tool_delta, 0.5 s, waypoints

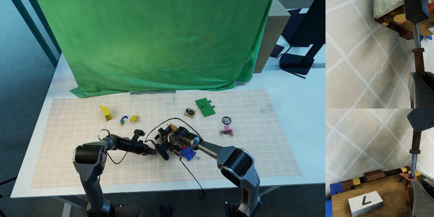R -7 952 434, -30 91 30, -66 -42 62, 6. L -69 983 395, 81 58 1, 51 -71 -48, 8. Camera 1027, -2 83 56, 100 2 0

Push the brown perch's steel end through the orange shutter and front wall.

R500500500500500500494 L507499505500500501492
